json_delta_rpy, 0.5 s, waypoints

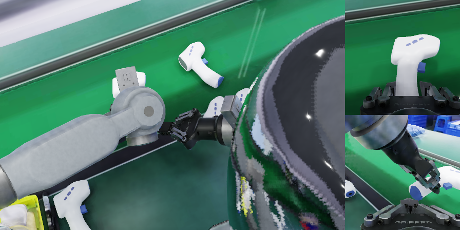R 463 -10 98, 54 72 -44, 80 -60 0, 0. L 561 24 63, 60 -5 -80, -8 -100 0, 41. Camera -45 121 971, 51 -18 -84, -33 -94 0

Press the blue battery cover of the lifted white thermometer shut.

{"right": {"position": {"x": 9.4, "y": 11.6, "z": -17.7}, "rotation": {"roll": 0.0, "pitch": 0.1, "yaw": -0.1}}, "left": {"grip": 0.00}}
